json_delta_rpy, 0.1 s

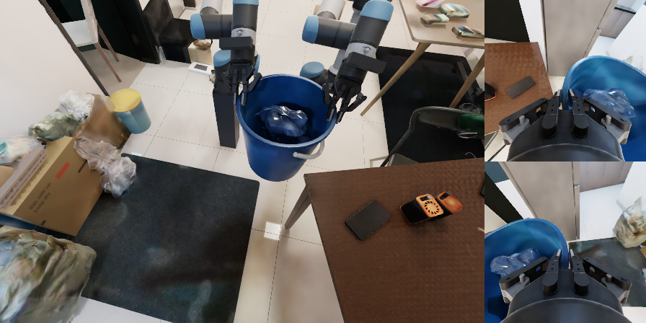R 582 -11 332, 74 10 -66, -3 -98 -18, 17. L 588 282 332, 70 -14 -70, -2 -98 17, 17. Camera 1096 117 830, -50 -12 -86, -23 97 0

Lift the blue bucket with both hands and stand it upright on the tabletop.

{"right": {"position": {"x": 1.1, "y": 3.6, "z": 3.0}, "grip": 0.00}, "left": {"position": {"x": 0.9, "y": 3.6, "z": 3.0}, "grip": 0.00}}
